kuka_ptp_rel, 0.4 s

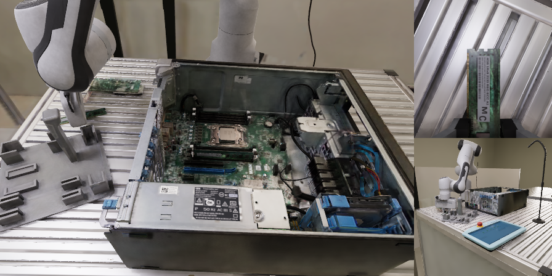R joints 1 41 -32 -129 56 155 12, 395 -305 11, 0 0 -100, -69 -73 0, 26. Camera 750 189 478, -65 -22 -73, -38 93 5

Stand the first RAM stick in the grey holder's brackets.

PTP_REL {A1 0.71, A2 -0.93, A3 -0.92, A4 -0.34, A5 -1.25, A6 -0.60, A7 0.98}
GRIP(22.7)
